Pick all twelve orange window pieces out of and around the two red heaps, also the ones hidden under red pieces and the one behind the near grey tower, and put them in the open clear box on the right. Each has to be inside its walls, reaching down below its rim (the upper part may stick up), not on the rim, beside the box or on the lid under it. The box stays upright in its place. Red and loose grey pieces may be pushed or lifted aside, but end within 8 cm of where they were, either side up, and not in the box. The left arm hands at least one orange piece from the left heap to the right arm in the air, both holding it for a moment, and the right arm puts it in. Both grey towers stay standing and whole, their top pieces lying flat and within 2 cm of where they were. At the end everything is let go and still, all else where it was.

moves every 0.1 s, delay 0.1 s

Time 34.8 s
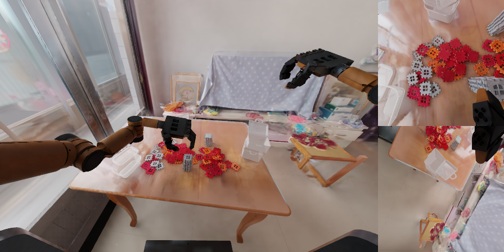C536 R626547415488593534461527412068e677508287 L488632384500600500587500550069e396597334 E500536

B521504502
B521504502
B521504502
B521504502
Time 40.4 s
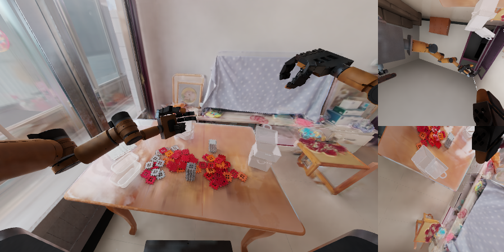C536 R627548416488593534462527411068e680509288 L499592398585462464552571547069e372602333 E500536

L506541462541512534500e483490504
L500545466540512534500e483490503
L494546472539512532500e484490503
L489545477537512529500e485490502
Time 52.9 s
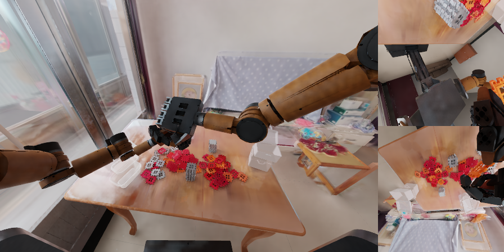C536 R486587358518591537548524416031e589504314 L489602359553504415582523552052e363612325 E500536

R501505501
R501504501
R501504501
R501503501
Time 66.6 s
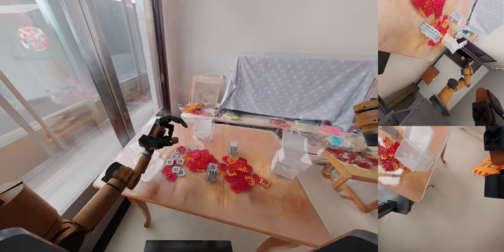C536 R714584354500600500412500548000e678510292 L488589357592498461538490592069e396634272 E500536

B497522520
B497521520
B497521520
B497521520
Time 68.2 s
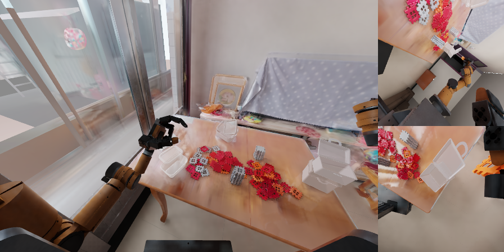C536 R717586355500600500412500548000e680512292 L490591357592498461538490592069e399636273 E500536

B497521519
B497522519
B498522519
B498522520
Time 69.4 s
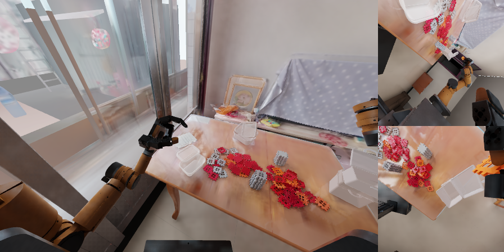C535 R713583358500600500412500547000e677509295 L486588359592498462538490592069e396634274 E500536

B498522519
B498521519
B497521519
B497521520
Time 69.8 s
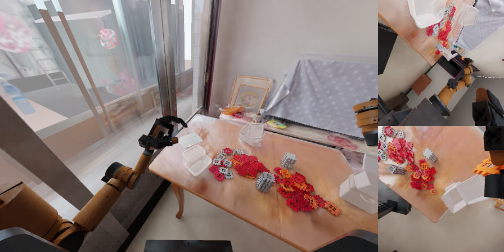C536 R715581359500600500412500547000e679507296 L488585361592498462538490592069e397631276 E500536

B497521520
B497522520
B498522520
B498522520
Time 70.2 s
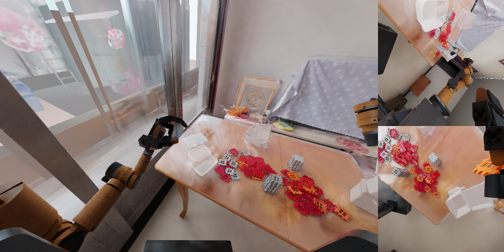C536 R714584357500600500412500547000e679510294 L488589357593498462537490592069e398635272 E500536

B498517515
B499512511
B499507507
hold
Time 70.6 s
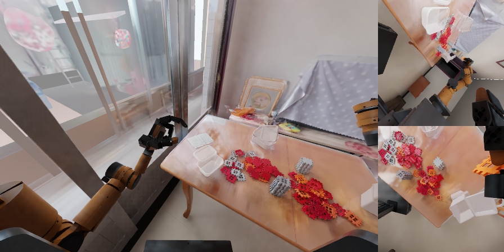C536 R719584356500600500412500547000e684510292 L492589357592498462538490592069e402634272 E500536

hold
hold
hold
hold
E310530
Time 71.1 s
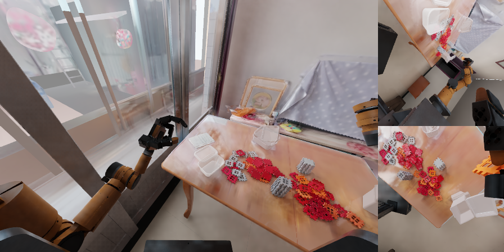C536 R720584355500600500412500548000e684510292 L493589357592498462538490592069e402634272 E492538

E310530
E353512
E423500
E480500
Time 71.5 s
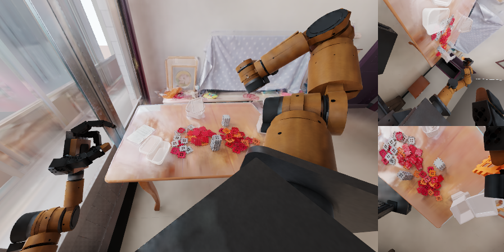C542 R613583454500600500400500492000e617509382 L422588332598498518482490598069e392633212 E465542

hold
hold
R514507496498504500500e504503501
R548526484494515499500e511511503
R580545465489527497500e516520506
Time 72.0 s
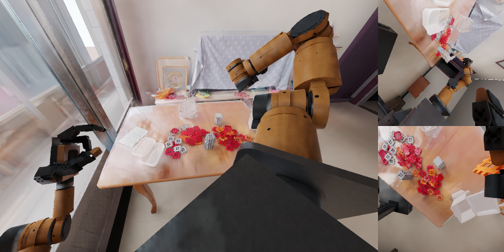C542 R607588459500600496400500496000e609512391 L415588327597498525475490596069e393633205 E462542

R592555446485533496500e519527508
R584553436485533496500e519529507
R563542439487527496500e515526506
R536525459491517497500e509517504
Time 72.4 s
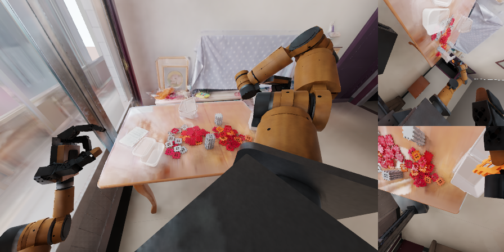C542 R642610432499597474409510541000e615521393 L415588327597498525475490596069e393633205 E462542

R513509484497506499500e503507502
R502502497
hold
hold
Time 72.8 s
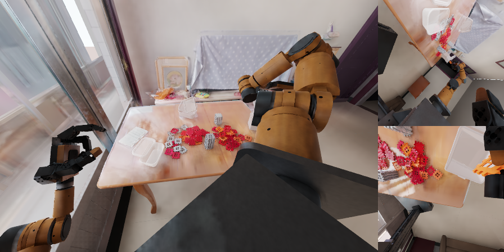C542 R645612429499596472411512545000e617525394 L415588327597498525475490596069e393633205 E462542

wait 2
R499502501
R498505502
R498510501
R499514500
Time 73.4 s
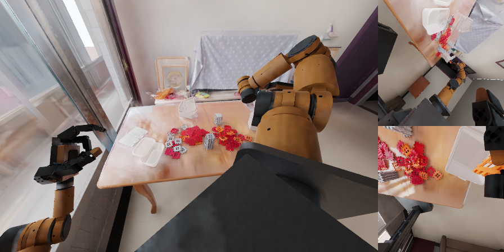C542 R644615429499596472411512545000e619529394 L415588327597498525475490596069e393633205 E462542

R500515500
R500514500
R500514499
R500514499
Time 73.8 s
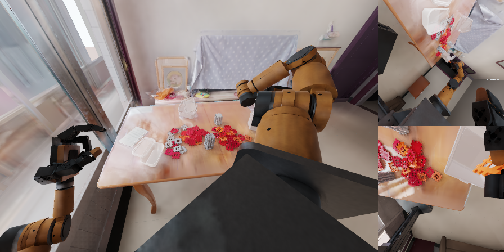C542 R644621429499596472411512545000e622537396 L415588327597498525475490596069e393633205 E462542

R499509500
R499506500
R500506500
R500505499
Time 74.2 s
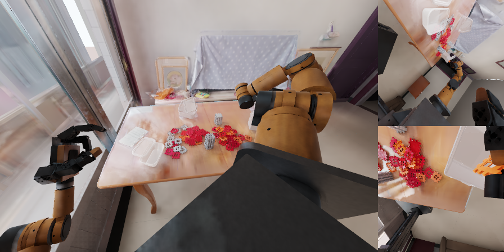C542 R644624429499596472411512545000e624542396 L415588327597498525475490596069e393633205 E462542

R500503499
R500501500500500500522
R500500500500500500522
R500500500500500500513
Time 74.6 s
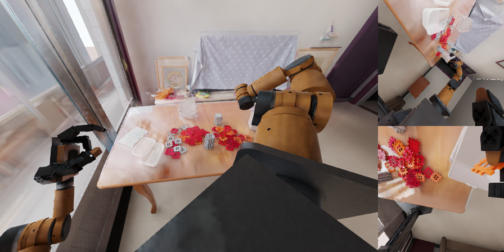C542 R644625429499596472411512545024e625543396 L415588327597498525475490596069e393633205 E462542

hold
hold
hold
R500497500
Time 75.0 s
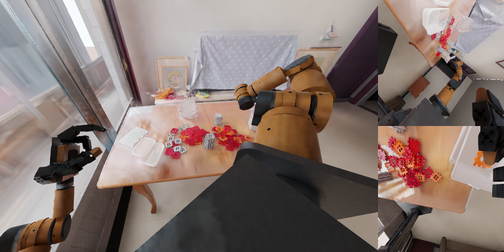C542 R644625429499596472411512545024e624542396 L415588327597498525475490596069e393633205 E462542

R500494500
R500489500
R500486500
R500485501
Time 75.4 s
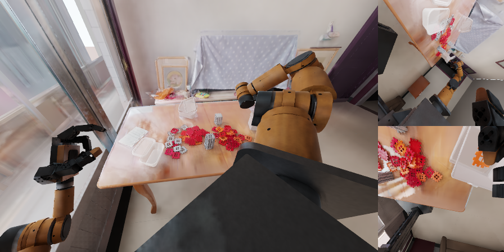C542 R644621429499596472411512545024e623538396 L415588327597498525475490596069e393633205 E462542

R500485501
R500485500
R501485500
R501488501
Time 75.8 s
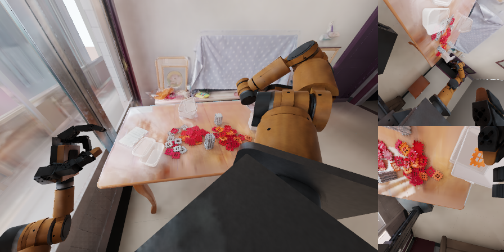C542 R644615429498596472411512545024e619529395 L415588327597498525475490596069e393633205 E462542

R500488501500500500540
R500486500500500500540
R500485501500500500519
R500491501500500500505
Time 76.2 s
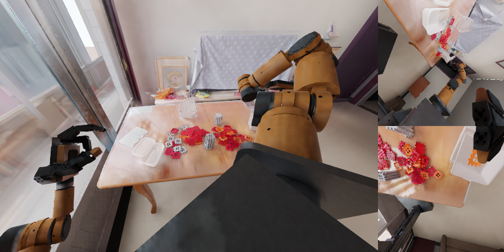C542 R644610429498596471411512545068e617524393 L415588327597498525475490596069e393633205 E462542

R500496501
hold
hold
hold
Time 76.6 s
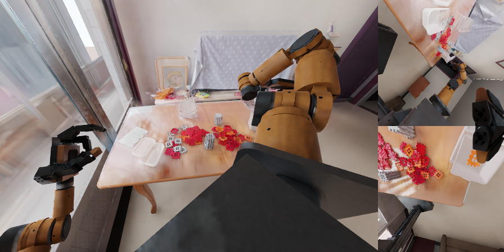C542 R644609429498596472411512545069e615521393 L415588327597498525475490596069e393633205 E462542

hold
R500498501501500499500e499499500
R501494504503500499500e493493500
R501489509505499498500e485484498
R500482514507499497500e476477498
R497478518509498497500e467473498
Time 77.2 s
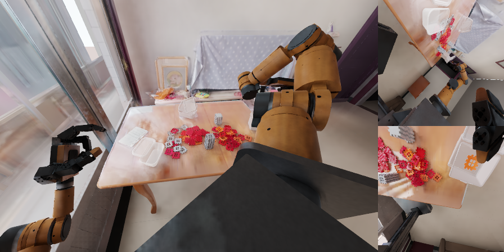C542 R644605433501598479411511545069e608516392 L415588327597498525475490596069e393633205 E462542

R492476522511496496500e457472497
R484476525511494496500e446475498
R475479528510492496500e437480499
R467485529510491496500e428489499
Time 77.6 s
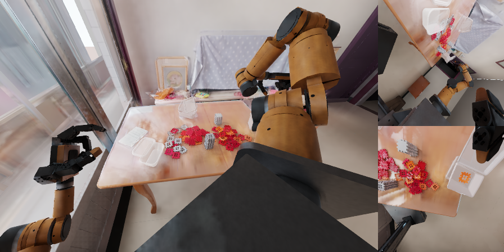C542 R637596444506600496408507539068e586507392 L415588327597498525475490596069e393633205 E462542

R459496527509490496500e422499499
R451508524507488497500e420511497
R447521518504487499500e420521494
R447533510502488500500e423531491
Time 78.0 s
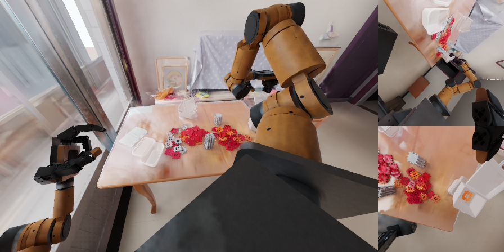C542 R616600455507599509403505524068e554511390 L415588327597498525475490596069e393633205 E462542

R450544501500489500500e430540489
R456552493497489501500e438546487
R463557485495491502500e447547484
R471556479495493501500e457547483
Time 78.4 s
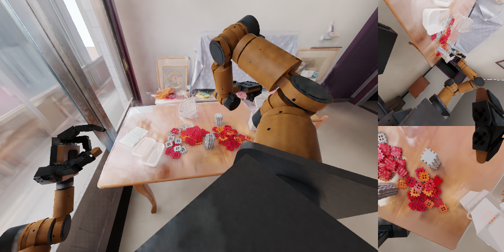C542 R597622453503600508400502509068e528527386 L415588327597498525475490596069e393633205 E462542

R479552476495494501500e467543484
R486544476495496501500e476535485
R492532480496498501500e484526488
R496519488497498501500e491515493
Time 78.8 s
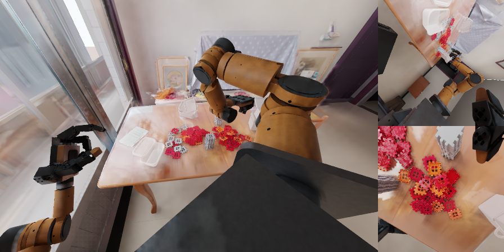C542 R590641444500600501400500503068e516542380 L415588327597498525475490596069e393633205 E462542

R499507496e497505497
hold
hold
hold
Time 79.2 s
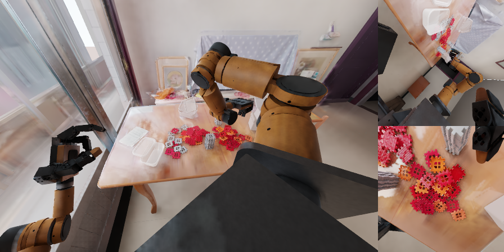C542 R590642443500600500400500502068e514546379 L415588327597498525475490596069e393633205 E462542

hold
R502494501502499496500e498504499
R504483503508494489500e494512495
R500478504511489486500e492518493
R497483502507490489500e494515494
R498494500503496495500e497506497
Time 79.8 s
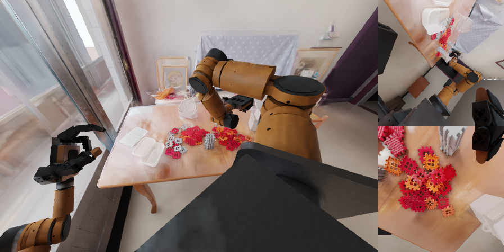C542 R590634444515598513402517491068e513550377 L415588327597498525475490596069e393633205 E462542

hold
hold
hold
hold
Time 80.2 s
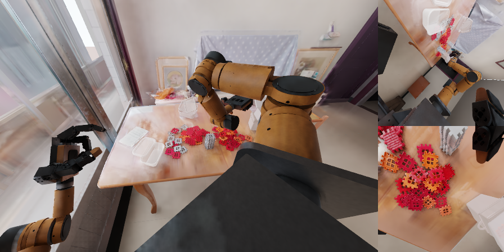C542 R590634444516598514402518491068e512552377 L415588327597498525475490596069e393633205 E462542

Re500499500
R500502499501499500500e500503501
R501505498503498501500e499509501
R502509496504498501500e499515500
R502511494505497501500e499520500
R503513492505496502500e499523500
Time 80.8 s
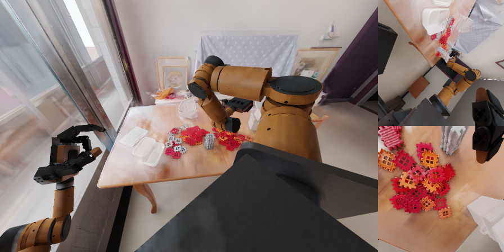C542 R590638443514597522402516488068e512558377 L415588327597498525475490596069e393633205 E462542

R504514490506496502500e500527499
R504515489507495502500e501530499
R504517486506494503500e503533499
R505517484506494504500e504534497
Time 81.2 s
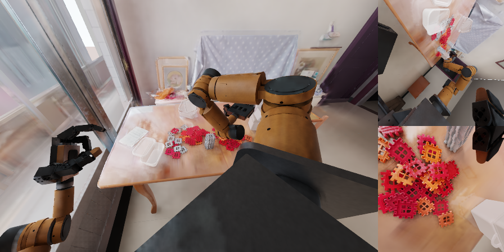C542 R591644439507594533403513482068e513570377 L415588327597498525475490596069e393633205 E462542

R505516482506494505500e506535496
R505516479505493505500e508536496
R506515477505493505500e510537495
R507514476505493506500e512536494
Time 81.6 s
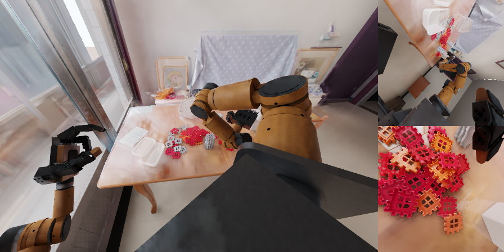C542 R592650430494590542404507473068e516585375 L415588327597498525475490596069e393633205 E462542

R506513475504493507500e513534493
R507511474503494507500e513532492
R507509474502495507500e514529492
R507508475502495507500e514527492
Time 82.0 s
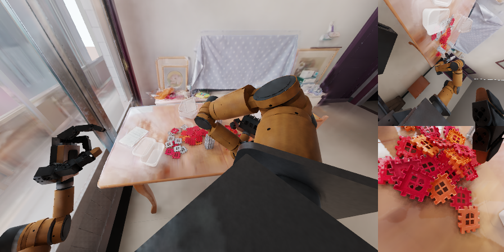C542 R594655420479586547407497463068e521599372 L415588327597498525475490596069e393633205 E462542

R506506477502496507500e514525492
R506505479501497506500e513521493
R505503482501497505500e512517494
R504502485500497504500e510514495
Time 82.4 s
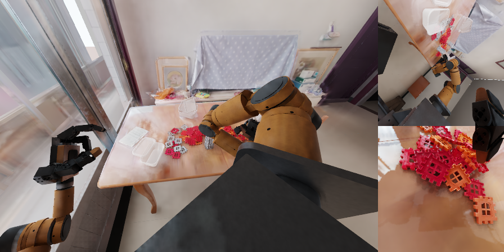C542 R596656411467581548410489458068e526608369 L415588327597498525475490596069e393633205 E462542

R504501488500498503500e507510496
R503500493e504505498
R501501498e501501500
hold
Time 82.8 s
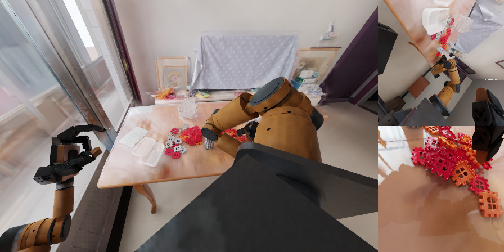C542 R597657408464580547411486456068e529612367 L415588327597498525475490596069e393633205 E462542

hold
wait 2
R509503497496496494500e508509495
R528510490487485481500e527530481
R542514482480478472500e543541470
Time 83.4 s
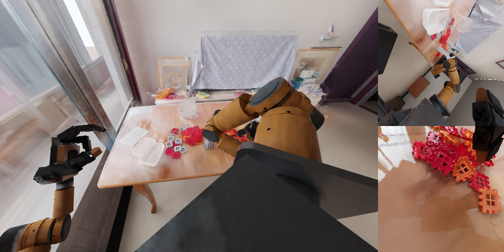C542 R602659406471589536415493448068e534616364 L415588327597498525475490596069e393633205 E462542

R536511482483483477500e537531474
R516505491493493490500e516512488
R503501498
hold
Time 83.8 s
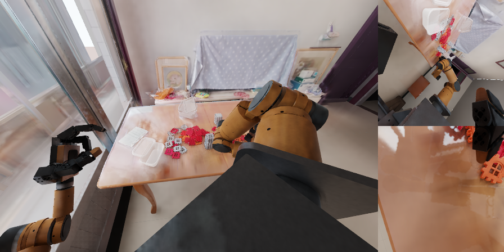C542 R611662402485597519423501436068e543625357 L415588327597498525475490596069e393633205 E462542

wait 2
R498504502
R497509504
R497507503
R498505501
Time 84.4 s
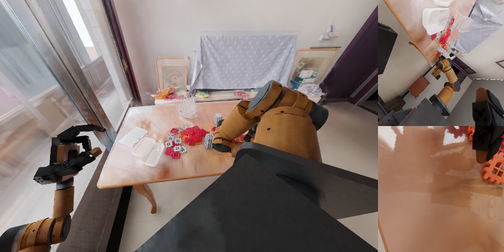C542 R610665403486597519423501436068e543625357 L415588327597498525475490596069e393633205 E462542

R499504501
R500502501
R500501500501500500495
R500501500501500500495
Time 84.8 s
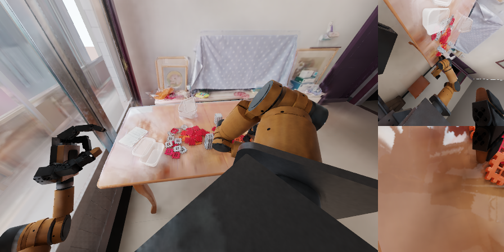C542 R610666403486597520423502436063e543625358 L415588327597498525475490596069e393633205 E462542

hold
R500501500
R500501500500500500494
R500500500500500500494
